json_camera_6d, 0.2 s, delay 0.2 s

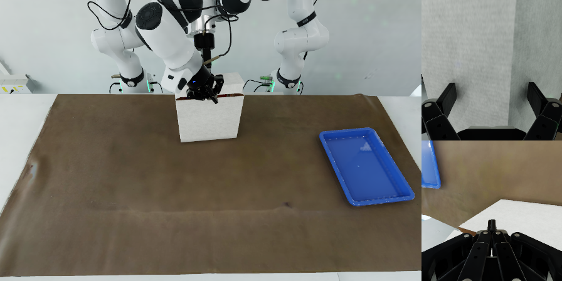R 14 -134 813, 44 40 80, -89 33 32, 0. L -14 -221 926, 7 98 18, -10 -17 98, 87. Camera 876, 2 -58 -82
{"right": {"position": [0.014, -0.134, 0.813], "rotation": [0.133, 0.856, -0.499, -0.888, 0.327, 0.324], "gripper": 0.000}, "left": {"position": [-0.014, -0.221, 0.926], "rotation": [-0.993, 0.086, -0.085, -0.099, -0.169, 0.981], "gripper": 0.087}}

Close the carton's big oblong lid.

{"right": {"position": [0.008, -0.156, 0.837], "rotation": [0.113, 0.899, -0.423, -0.897, 0.275, 0.345], "gripper": 0.000}, "left": {"position": [-0.014, -0.221, 0.926], "rotation": [-0.993, 0.086, -0.085, -0.099, -0.169, 0.981], "gripper": 0.088}}
